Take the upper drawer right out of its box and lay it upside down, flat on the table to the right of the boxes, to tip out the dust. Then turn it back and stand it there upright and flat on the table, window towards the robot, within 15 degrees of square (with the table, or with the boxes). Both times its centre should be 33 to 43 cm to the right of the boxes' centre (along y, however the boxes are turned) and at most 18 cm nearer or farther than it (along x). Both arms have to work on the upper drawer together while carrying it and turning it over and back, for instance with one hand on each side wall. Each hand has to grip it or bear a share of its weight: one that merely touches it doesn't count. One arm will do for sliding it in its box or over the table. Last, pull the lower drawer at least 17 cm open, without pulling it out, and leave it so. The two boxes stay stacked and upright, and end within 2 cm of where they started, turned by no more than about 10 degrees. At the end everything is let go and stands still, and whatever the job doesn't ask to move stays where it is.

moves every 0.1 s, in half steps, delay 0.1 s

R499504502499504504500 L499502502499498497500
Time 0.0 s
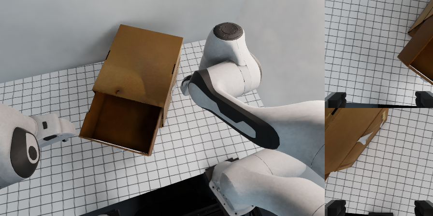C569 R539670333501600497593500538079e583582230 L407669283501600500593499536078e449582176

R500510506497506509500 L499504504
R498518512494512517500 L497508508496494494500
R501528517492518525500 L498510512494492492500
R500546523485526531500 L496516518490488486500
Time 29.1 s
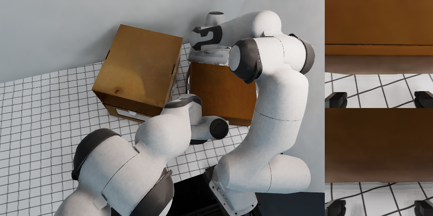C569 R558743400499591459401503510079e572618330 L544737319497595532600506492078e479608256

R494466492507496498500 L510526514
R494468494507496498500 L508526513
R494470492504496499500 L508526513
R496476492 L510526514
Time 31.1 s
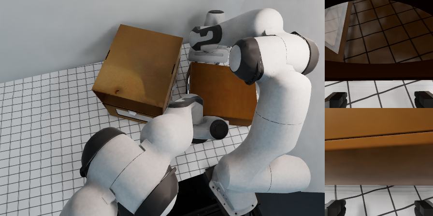C569 R557739400500592461400503508079e571614328 L545740321498594534599505492078e481612257

L495498496
L495498496
L497498497
hold
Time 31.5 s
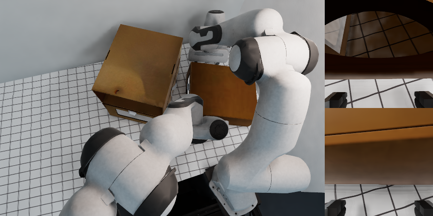C569 R557739400500592461400503508079e571614328 L545740321498594534599506491078e481612257

hold
hold
hold
hold
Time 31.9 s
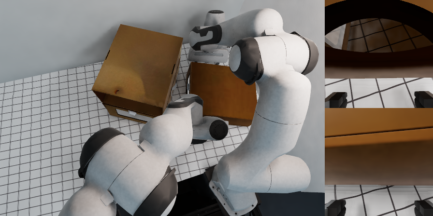C569 R557739399500592461400503508079e570614328 L545740320498594534599506491078e481611257

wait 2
R500498494509500499500 L501502509496500501500
R499498485517500499500 L501502515491500501500
R499498478517500499500 L503500522491500501500
R499496466513500498500 L508500526492500499500
R501490460507500498500 L511498529
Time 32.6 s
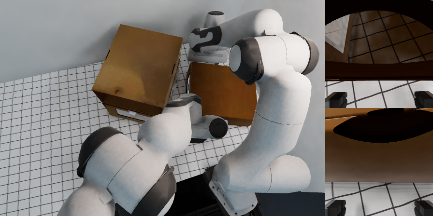C569 R557740399499594465400502508079e570613328 L543739322496595532599506492078e480611258

R501488460503500497500 L514500528
R499488460501500498500 L515500530499502497500
R498492457499500497500 L516500533
R497494453497500497500 L516498539501502498500
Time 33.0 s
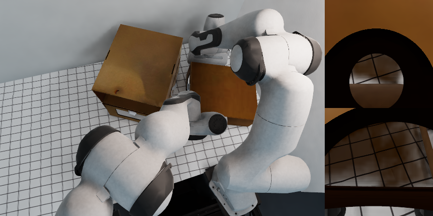C569 R556740396499593464400502508079e570611327 L543738324497594533600506493078e479611259

R497496448495500496500 L514496545
R497496440492500497500 L514494553503500497500
R495498428491500497500 L514490564
R494492424489500496500 L512480570506500496500
R492486419486502497500 L512470576506500496500
R485458421482504498500 L503442573504502495500
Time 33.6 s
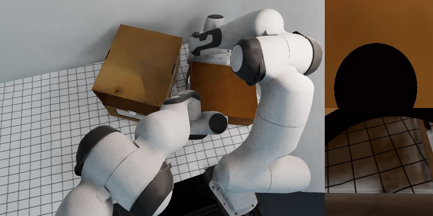C569 R556740396499593464400502508079e570611326 L544737325497594533600506492078e478611259

R478432421475506498500 L496414568499504496500
R476396420469508498500 L488374566498506493500
R472370421463510498500 L482340566501508492500
R472400421469508498500 L484362564503508492500
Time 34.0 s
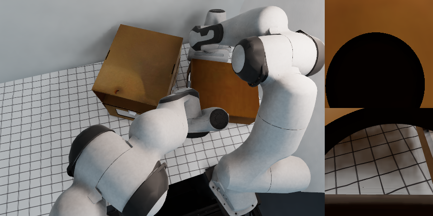C569 R556729396498592460400502509079e570607323 L543729325497596529599506491078e474606257

R474418421472508497500 L487376563505508491500
R477438418472508495500 L491394558505508491500
R482464418474508495500 L497428558503506491500
R483480420476506496500 L501450559503506491500
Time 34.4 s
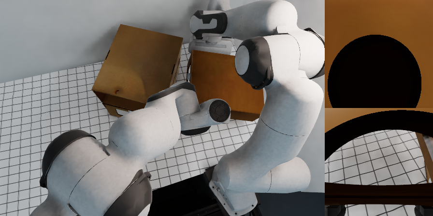C569 R555717396497589455401502511079e570603320 L540715325498596529599505489078e468598253

R482492422479506495500 L504466563505504491500
R483496425480504495500 L507476561505504491500
R483496425480504495500 L508476564505504491500
R485496425480504495500 L508476564505504491500
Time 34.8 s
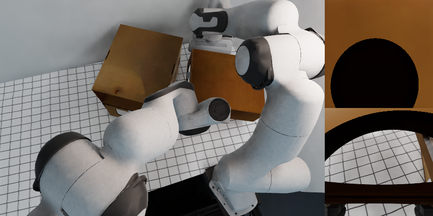C569 R555716395497589454401502512079e570603320 L540713325499596529599505489078e467597252

R485496427480504495500 L508476564505504491500
R485496427480504495500 L508476564505504491500
R490490425481504494500 L512470565504504489500
R494486424479504493500 L515466568503506484500
R497452423473508491500 L509434566504508482500
R497422421470512490500 L505402567505512480500
R504380421466518488500 L498358567507518479500
R499398423470516490500 L498370567508516482500
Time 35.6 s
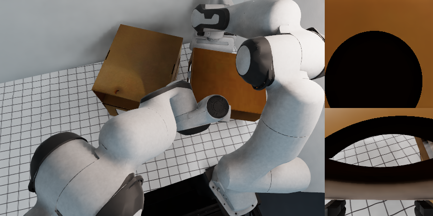C569 R557709395497586450401505515079e571602319 L540708325503596526599501486078e464594250

R499382422469520492500 L493350565511520480500
R502374418467524491500 L491340563509524480500
R500406420469522492500 L496372560508522482500
R503392423469526492500 L495358564509526480500
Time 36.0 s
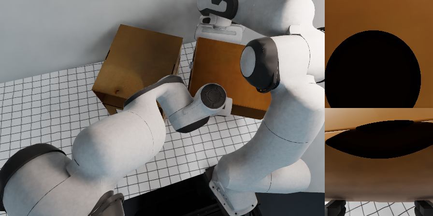C569 R560691394494583444403509523079e572598315 L537691326510596526597496477078e457588243

R506380422467532491500 L493350565510532478500
R511358419463538490500 L489332568509538473500
R498388425469532492500 L496362568510532476500
R490388423469536492500 L490362573513536475500
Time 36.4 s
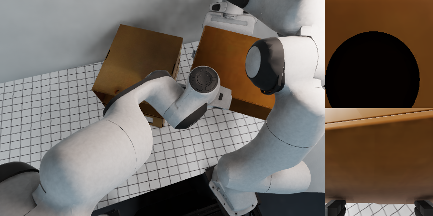C569 R566674391488578439408514536079e573595312 L533674327518596522593491464078e452583234

R485392421465540490500 L486364573510540472500
R477398414461548491500 L470372576508546469500
R466402412458552492500 L460374581509550467500
R451422409458552492500 L455388582510548463500
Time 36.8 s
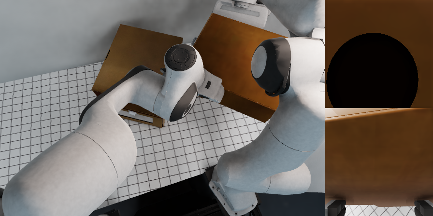C569 R568660387476572435418521553079e575593309 L523661331528595516583484447078e449580227

R439438405458550492500 L457402576509546461500
R440460416464534494500 L484426566510534465500
R432472415463534496500 L487440563508532465500
R424476413459536497500 L485448563507532462500
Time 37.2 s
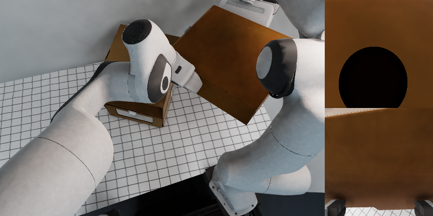C569 R565653382463564433431529566079e577591306 L511654335540591509571476433078e446578224

R431482417465530497500 L502452556506526464500
R421482416463532498500 L496452562505528460500
R415482416459534497500 L493456563503528454500
R403482414452538498500 L482458564501528448500
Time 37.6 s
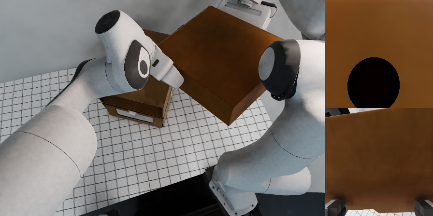C569 R559651377451554432441537572079e577590304 L500652338549587502560468427078e444579225

R396484416449540500500 L479460567498526444500
R396486420448540499500 L484464566495520439500
R399486423445538500500 L489464564493516439500
R402484429445536500500 L498464563492510436500
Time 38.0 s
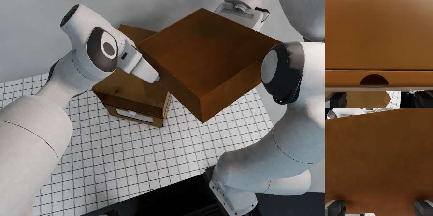C569 R549649372437538433454552572079e577588301 L486650340565576493548453426078e439579228

R402484433442534502500 L501462559490504437500
R405484438442532502500 L508458558487498439500
R406484442442530502500 L510456556485494440500
R408486448443530500500 L514456558481488443500
